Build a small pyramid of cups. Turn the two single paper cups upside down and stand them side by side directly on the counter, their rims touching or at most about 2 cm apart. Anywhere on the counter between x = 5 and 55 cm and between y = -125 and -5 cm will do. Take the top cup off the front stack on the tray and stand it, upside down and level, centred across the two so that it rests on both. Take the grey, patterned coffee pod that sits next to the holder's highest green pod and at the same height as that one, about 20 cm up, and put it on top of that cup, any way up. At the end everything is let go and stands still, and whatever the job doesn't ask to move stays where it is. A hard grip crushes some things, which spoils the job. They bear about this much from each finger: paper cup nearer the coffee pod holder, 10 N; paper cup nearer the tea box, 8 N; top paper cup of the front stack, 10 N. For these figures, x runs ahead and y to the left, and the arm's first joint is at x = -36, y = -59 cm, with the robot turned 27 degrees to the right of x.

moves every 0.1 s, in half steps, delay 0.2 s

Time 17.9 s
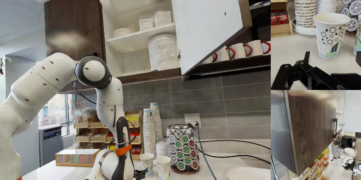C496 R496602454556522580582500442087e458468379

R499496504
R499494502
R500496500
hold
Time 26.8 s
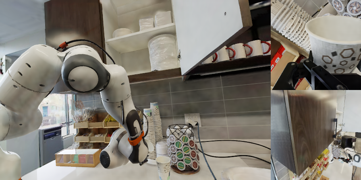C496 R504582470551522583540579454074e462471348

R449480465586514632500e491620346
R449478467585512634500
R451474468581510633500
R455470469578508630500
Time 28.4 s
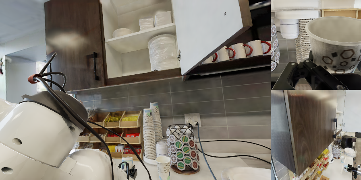C496 R480593454531502595405498531074e454517306

R511510505503498490500
R512502501505500491500e521478529
R513498499504502493500e519474528
R509496498502500492500
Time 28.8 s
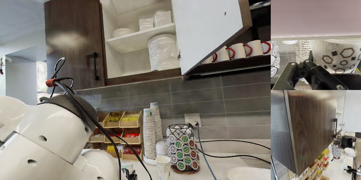C496 R480601455531501595405498531074e458518311

R509490498500500494500
R512484495500500494500
R512482493500500494507
R512482493500500494507
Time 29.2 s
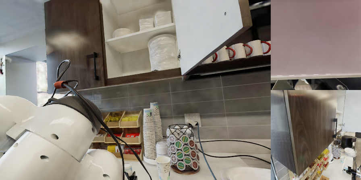C496 R479603456531499595405497531074e459519314

R512482493500500494505
R510484494
R505488497
R499492498
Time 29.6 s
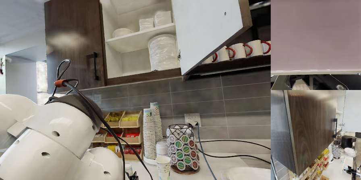C496 R481602455532499595405499532081e460517314

R494494498
R492496498
R494498498
hold
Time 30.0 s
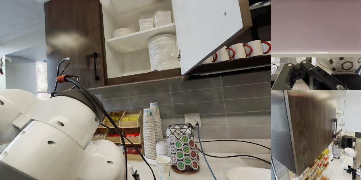C496 R482601455531499595405501531081e461515315

hold
hold
hold
hold
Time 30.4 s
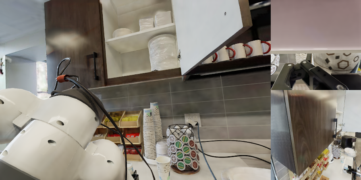C496 R481601455531499595405500531081e461514315

hold
hold
hold
hold
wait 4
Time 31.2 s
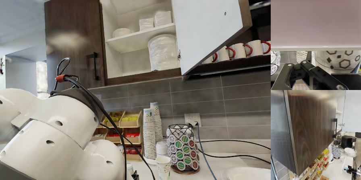C496 R481600454531499595405500531081e460514315

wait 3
R498494493
R496488486498500499500
R489472466496500501500
R483458450491500502500
R476444431487498501500e471396457
R471436419483496502500
R469428419479494500506
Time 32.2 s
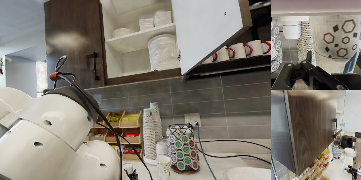C496 R480597451533498594406498533081e458512311

R466424422475492499506
R472426436472492488505
R479430449468490474500e453348497
R496442463461488454500
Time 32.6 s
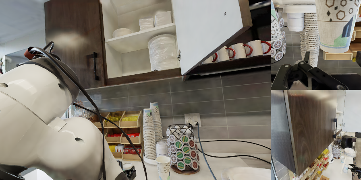C496 R479586441535502594406500535087e452499303

R509450474457488438500
R527468476450486418500
R539482478446484404500
R554494476441480390500
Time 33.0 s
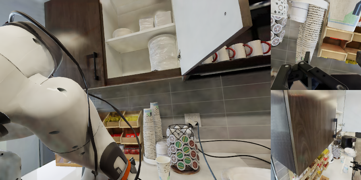C496 R479576437534508594408525531087e446483302

R565502476438478381500e503392588
R578506480434474372500e510400600
R587506487434472363500
R595510493433468359500
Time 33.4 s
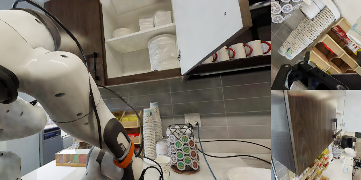C496 R486575433534513593435575513087e445472307

R599516496436466356500
R601528501439466354500
R603538504443464355500e546492589
R600550507447464361500e554514581
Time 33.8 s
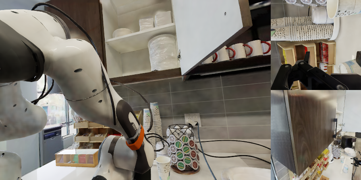C496 R498578430533520592499598479087e447465317

R597558510450462368500
R589562516453464377500
R583568521459466385500
R572572524468470400500
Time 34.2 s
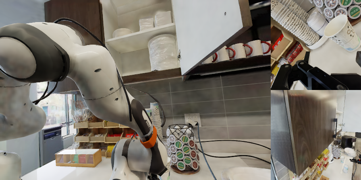C496 R509584429533522592557572462087e453466325

R563576526473472411500
R551574527479478432500
R540568528484482446500
R528552526491488466500
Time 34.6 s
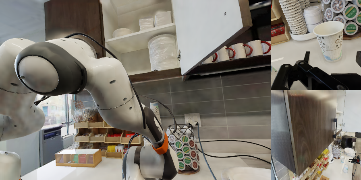C496 R520594430532523592591520464087e460474330

R520538524495490480500
R517524519497492489500
R515514514498494493500
R513508512499494496500
